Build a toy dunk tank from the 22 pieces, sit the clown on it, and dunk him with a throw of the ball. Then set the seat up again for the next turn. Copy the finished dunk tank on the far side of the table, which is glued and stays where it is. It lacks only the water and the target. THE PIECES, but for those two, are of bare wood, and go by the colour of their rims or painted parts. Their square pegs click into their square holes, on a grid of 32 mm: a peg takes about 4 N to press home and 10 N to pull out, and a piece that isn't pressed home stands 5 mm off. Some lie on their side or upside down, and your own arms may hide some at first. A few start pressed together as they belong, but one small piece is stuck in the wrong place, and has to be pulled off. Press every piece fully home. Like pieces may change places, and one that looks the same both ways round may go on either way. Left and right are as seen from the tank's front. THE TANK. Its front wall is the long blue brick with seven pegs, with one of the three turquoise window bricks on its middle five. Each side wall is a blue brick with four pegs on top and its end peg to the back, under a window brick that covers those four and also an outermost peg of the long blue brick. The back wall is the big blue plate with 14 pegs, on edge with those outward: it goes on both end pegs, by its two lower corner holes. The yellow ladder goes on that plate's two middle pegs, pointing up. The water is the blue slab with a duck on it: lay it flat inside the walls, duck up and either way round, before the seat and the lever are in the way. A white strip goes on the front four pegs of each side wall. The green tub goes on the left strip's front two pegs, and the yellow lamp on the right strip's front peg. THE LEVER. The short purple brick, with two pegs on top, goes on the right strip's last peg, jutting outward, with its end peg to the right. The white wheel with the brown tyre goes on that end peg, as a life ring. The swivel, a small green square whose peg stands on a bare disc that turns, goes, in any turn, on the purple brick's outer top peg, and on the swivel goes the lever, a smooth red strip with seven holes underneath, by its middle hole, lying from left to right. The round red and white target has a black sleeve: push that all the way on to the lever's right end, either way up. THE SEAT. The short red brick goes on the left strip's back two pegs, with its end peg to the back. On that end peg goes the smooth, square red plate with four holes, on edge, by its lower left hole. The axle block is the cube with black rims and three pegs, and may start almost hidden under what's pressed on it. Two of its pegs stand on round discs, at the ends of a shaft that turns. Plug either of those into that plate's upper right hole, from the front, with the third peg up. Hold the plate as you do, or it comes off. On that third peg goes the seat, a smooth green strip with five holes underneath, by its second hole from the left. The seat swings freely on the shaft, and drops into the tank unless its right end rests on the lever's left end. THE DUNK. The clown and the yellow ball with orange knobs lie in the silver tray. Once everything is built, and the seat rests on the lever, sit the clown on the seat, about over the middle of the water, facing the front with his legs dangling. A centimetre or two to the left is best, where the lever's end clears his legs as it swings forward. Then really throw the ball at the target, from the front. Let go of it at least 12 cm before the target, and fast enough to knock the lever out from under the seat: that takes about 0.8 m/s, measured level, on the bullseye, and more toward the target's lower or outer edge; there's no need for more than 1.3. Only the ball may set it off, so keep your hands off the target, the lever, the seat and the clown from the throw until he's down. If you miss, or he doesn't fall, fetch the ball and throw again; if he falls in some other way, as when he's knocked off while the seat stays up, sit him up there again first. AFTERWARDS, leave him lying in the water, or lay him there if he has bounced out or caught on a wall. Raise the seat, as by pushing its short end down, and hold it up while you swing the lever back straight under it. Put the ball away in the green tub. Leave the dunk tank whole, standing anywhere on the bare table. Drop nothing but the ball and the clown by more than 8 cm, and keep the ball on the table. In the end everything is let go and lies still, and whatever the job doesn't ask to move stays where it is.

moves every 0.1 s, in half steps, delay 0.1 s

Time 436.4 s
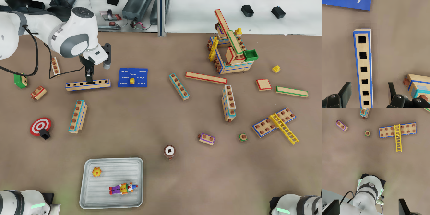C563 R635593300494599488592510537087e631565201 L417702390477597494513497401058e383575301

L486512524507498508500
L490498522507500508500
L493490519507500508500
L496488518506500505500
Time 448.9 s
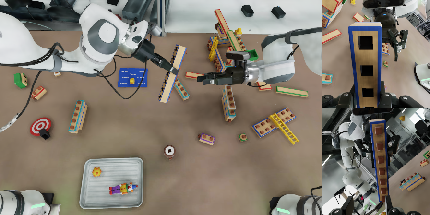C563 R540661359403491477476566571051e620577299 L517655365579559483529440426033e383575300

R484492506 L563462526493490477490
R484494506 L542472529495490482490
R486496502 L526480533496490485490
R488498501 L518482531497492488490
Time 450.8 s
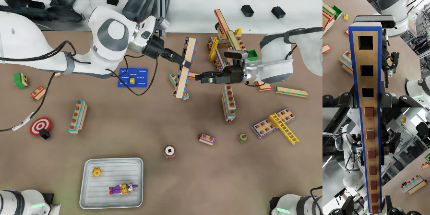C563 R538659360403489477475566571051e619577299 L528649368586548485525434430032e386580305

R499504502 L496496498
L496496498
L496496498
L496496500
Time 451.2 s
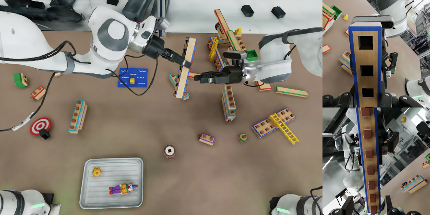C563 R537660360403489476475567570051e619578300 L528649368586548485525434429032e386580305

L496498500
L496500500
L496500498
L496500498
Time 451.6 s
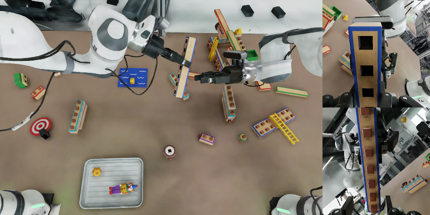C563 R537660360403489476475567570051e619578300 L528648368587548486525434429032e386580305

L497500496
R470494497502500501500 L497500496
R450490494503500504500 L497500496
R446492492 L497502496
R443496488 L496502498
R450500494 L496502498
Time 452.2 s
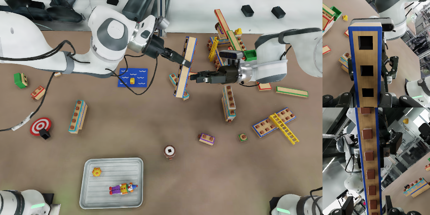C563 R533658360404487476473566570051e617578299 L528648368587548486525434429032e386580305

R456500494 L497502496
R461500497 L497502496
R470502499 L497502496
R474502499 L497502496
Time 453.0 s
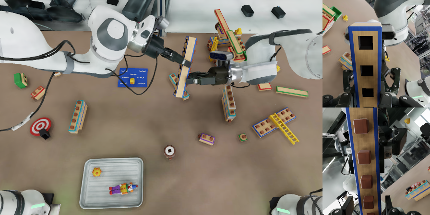C563 R523657357404486475472566570051e614578298 L528648368587548486525434429032e386580305

R480500499 L497502496
R488502501 L497502496
R493502501 L497502496
R496502503 L497502496
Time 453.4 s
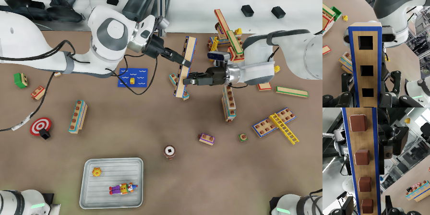C563 R520657357404486475472565570051e613578298 L528648368587548486525434429032e385580305

R496502503 L497502496
R496502503
R496502503
hold
hold
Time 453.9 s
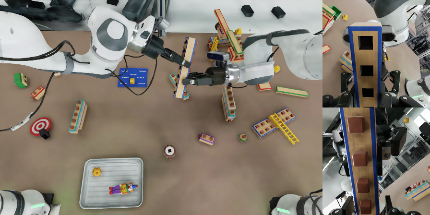C563 R520657357404487476473566571051e613578298 L528649368587548485525434429032e385580305

R502494501
R504494500
R504494500
R504494497
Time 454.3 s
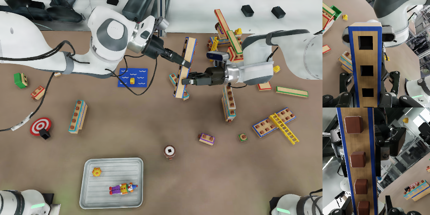C563 R519657357404487476474566571051e613578298 L528649368587548485525434429032e385580305

R502496496
R502498496
R502498496
R502498496
R502498496502502501460
R502498496502502501460
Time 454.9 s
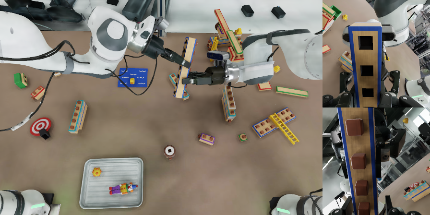C563 R519657358404487476474565571050e613578298 L528649368587548485524434429032e385580305

R503498495502500501460
R504500497500502500467 L502498496
R504502495500500500467 L504498495
R504502495500500500467 L504498495
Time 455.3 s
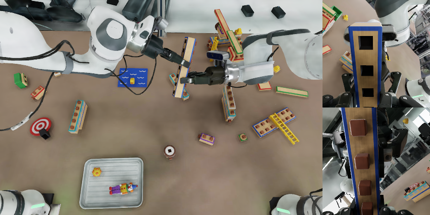C563 R519657358404487476474565571032e613578298 L527649368587548485524434429033e385580305

R504502495 L504498495
R504502495 L504498495
R504502495 L504498495
R504502495 L504498495
R504502495 L504498495
R504502495 L504498497
R504502497 L504498497
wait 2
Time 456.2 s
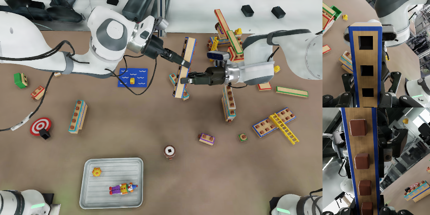C563 R519657357404487477474566571032e613578298 L528649368587548485524434429032e385580305

hold
hold
L500498500500498500522
L500498500500498500522
L500498500500498500522
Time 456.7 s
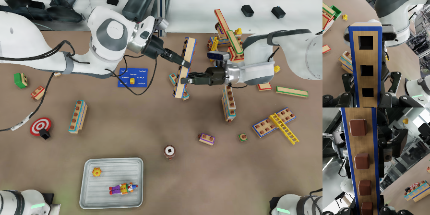C563 R519657357404487477474566571032e613578298 L528649368587548485524434429035e385580305

L499498502500498500517
L494506508499498502505
R496498498 L490510511
R496498498 L490510511
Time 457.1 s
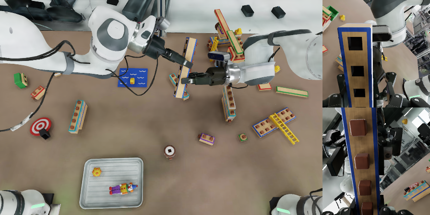C563 R520657357404487477474566571032e614578298 L529647366587547484523433429054e385580305

R496498498 L490510511
R496498498 L490510511
R496498498 L490510511
R496498498 L490510511
R496498498 L490510511
L494506508
L498504504
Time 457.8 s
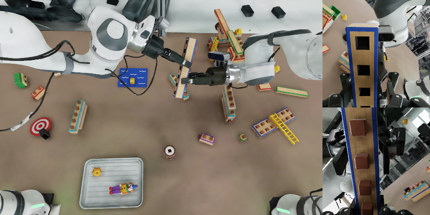C563 R520657357404487477474566571032e614578298 L528648367587547485525433430054e385580305

L479488503
L457476506
L417458511
L384444511
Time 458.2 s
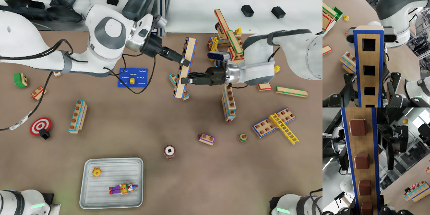C563 R520657357404487477474565571032e614578298 L525647369587547486525433430054e383579304

L352462508505502509500
L335488502509504518500
L330516498515506529500
L333532493518508537500
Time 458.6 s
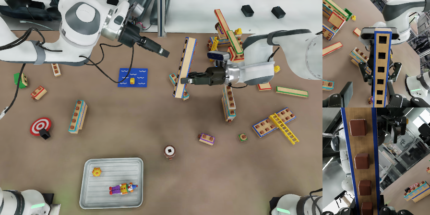C563 R519657357404487477474565571032e613578298 L504641374585551486528434430054e375571297

L334544494520512545500
L333550497522514551500
R487520489505500489490 L331550501521514557500
R474538481510498478490 L330548503521512559500
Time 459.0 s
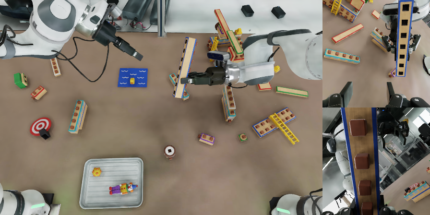C563 R519657357404487477474565571032e613577297 L479647375572568488538447424054e372563286

R457558468519498460490 L332544503520512561500
R448566461527496449490 L332544503519514562500
R445560458532494438490 L332544503517514561500
R450554456535494432490 L333544506515514561500
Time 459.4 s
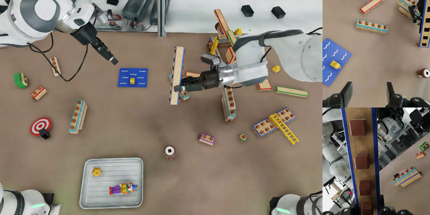C563 R513668353404507474485563576032e610576294 L454654377548587492547467418054e373560278

R458548458534492430490 L333544506514514558500
R465546461531494431490 L334544509513514555500
R471546464528492432490 L345542508510514549500
R473548469528492432490 L355538506508512544500
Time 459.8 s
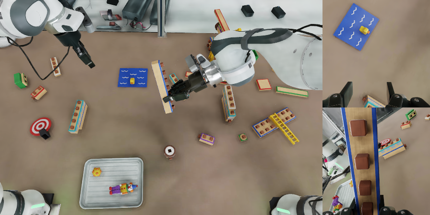C563 R504677347415546474500550587032e604570284 L428660380521598497549487414054e373558274

R471548473528492433490 L378532504506512534500
R468548478527492435490 L396528503505510527500
R467546482525492439490 L421522502504510520500
R467548486524490441490 L441516503504510515500
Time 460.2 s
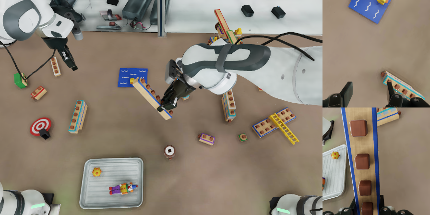C563 R499685341440577477508534594032e598569277 L410665381506600498549496413054e372558273

R465556490524490441490 L465510503504512511500
R461562493522490440490 L481506502505512509500
R456568494522490440490 L490504502505514507500
R452570490521488439490 L494504504504512506500
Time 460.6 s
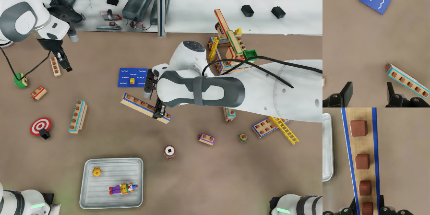C563 R495691336470594485508518598032e589573272 L405666381503600498550497413054e372557273

R451570492518488440490 L494504504504512506500
R448570493517488442490 L494504504504512506500
R449570495516490448490 L494504504504512506500
R450572498514492453490 L494504504504512506500
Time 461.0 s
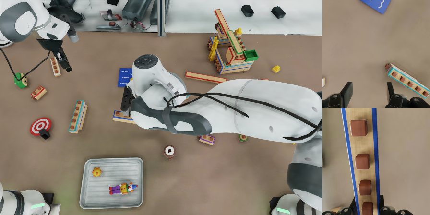C563 R489700331502600492503508600032e576584270 L404666380502600498550497413054e372557272

R455574501512494461490 L496504505504512506500
R459574502512496466490 L496504505504512506500
R470576508509498478490 L498504504503510504500
R478576509506500487490 L501504503503510504500
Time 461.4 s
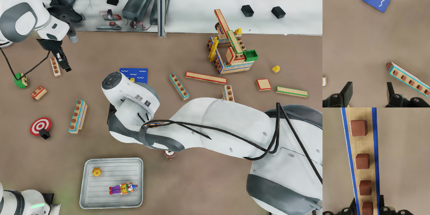C563 R484710328522598497499503600032e564600270 L404666381501600499549498413054e372557272

R488566512505502494490 L501504503503510504500
R497554512504504495490 L501504503503510504500
R498530513 L501504503503510504500
R497514512 L501504503503508504500
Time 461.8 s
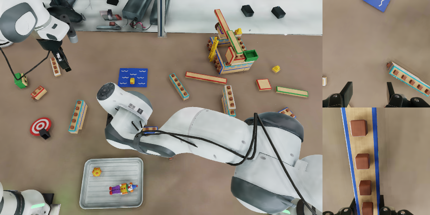C563 R482720328526597499498501600032e561610271 L403666381501600499548499412054e372557272

R497504510 L504502502502506501500
R498502508 L504502500502506501500
R498504508 L504502500502506501500
R501506507 L504502500
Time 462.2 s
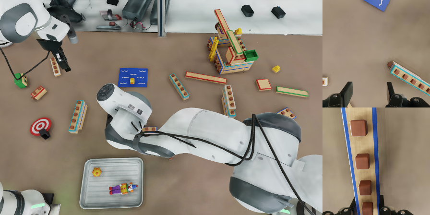C563 R482721328526597500499501600032e560611272 L403667381500600499547499412054e372557272

R501506507 L504502500
R501506507 L504500500
R501506507
R501506507
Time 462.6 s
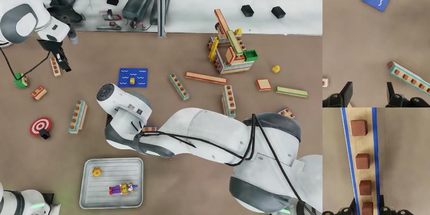C563 R481721328526597500498501600032e560611272 L404667381500600500546499411054e372557272

R501506507
R502506505
R502506505
R501506503
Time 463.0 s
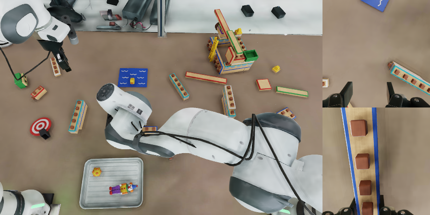C563 R482721329526597500499500600032e560612272 L404667381500600500545500411054e372557272

R499504502
hold
hold
hold
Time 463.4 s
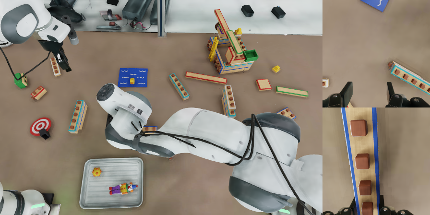C563 R482721329526597500500500600032e560612272 L404667381500600500545500411054e372557272

hold
R501506498
R499508497
R499510497
R499512497502500501490
R497512496
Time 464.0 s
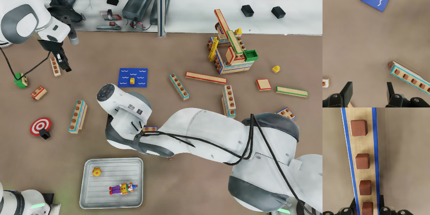C563 R482722329526597500500500600032e560613272 L404667381500600500545500411054e372557272

R496512498
R495510497
R495510497
R495510497
R496510498
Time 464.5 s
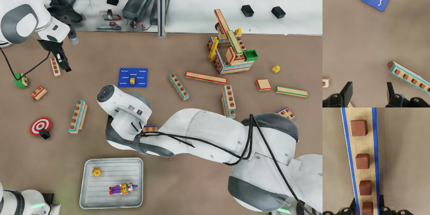C563 R482723329526596500500499600032e560613272 L404667381500600500545500411054e372557272

R496508498
R496508498
R496508498
R496508498
R498508499
R498508499
R498508499
R498508499
R498508499
R498508499
R498506499
R500502500
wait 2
R501502498500500500523
R501502498500500500523
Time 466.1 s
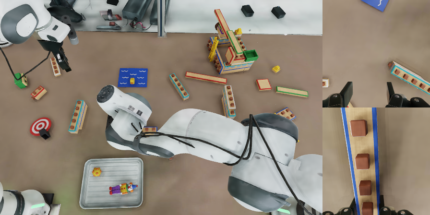C563 R482723329526597501500499600032e560613272 L404667381500600500545500411054e372557272

R501502498500500500523
R503500499500500500516
R506496501
R506492501
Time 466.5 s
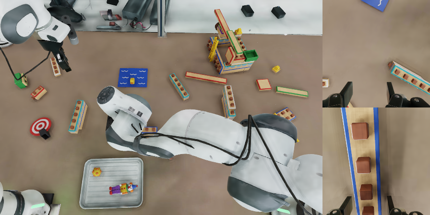C563 R481724329525597501500499600055e560614272 L404667381500600500545500411054e372557272

R506490501
R507490499
R507490499
R507490499
R507490499
R507490499
R507490499
R507492499
R500468500
R494444499
R504418520500508500500
R517400539500514500500
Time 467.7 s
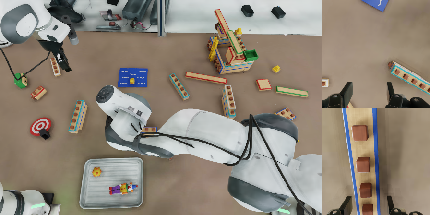C563 R480721330525597502500498600055e560612272 L404667381500600500545500411054e372557272

R549412574505528504500
R576432601507540508500
R597454611507554512500
R606468611507562517500
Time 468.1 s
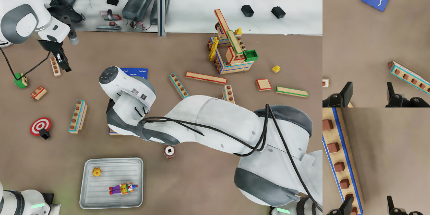C563 R486709342523597503515493599055e564606275 L404667381500600500545500411054e372557272

R604472603506570520500
R598470596502574523500
R594466592501576525500
R588466594501576525500
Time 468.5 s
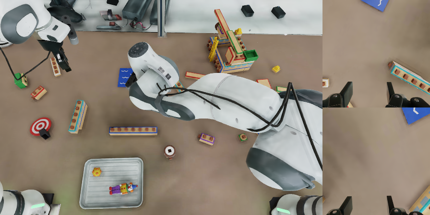C563 R502705363516599503548489587055e571598281 L404667381500600500545500411054e372557272

R587466595499574524500
R584468598499570524500
R575470594499560521500
R568474588497550521500
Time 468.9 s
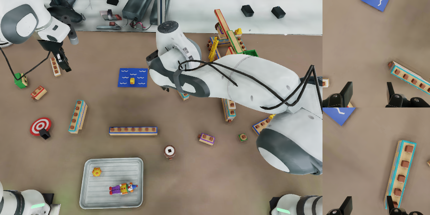C563 R517701380508600502577492563055e577594287 L404667381500600500545500411054e372557272

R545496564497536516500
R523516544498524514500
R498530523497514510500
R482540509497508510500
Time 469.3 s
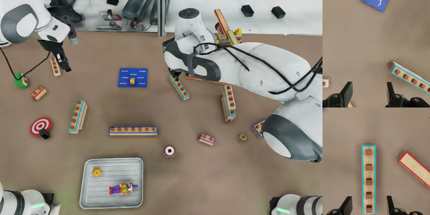C563 R528700391504600501587496549055e582594292 L404667381500600500545500411054e372557272

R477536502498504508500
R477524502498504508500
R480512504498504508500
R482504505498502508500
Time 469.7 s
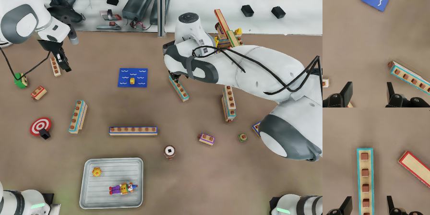C563 R528704391504600501588496547055e581596292 L404667381500600500545500411054e372557272

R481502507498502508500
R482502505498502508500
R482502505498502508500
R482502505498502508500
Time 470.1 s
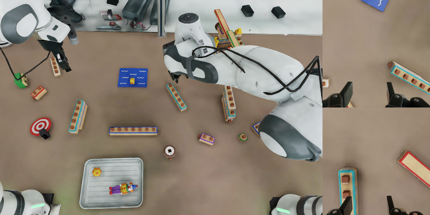C563 R528704391504600501588496547055e581596292 L404667381500600500545500411054e372557272

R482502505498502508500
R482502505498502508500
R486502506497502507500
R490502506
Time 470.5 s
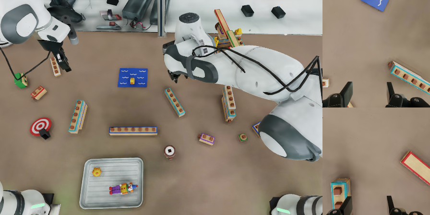C563 R527704391502600500589498546055e581596292 L404667381500600500545500411054e372557272

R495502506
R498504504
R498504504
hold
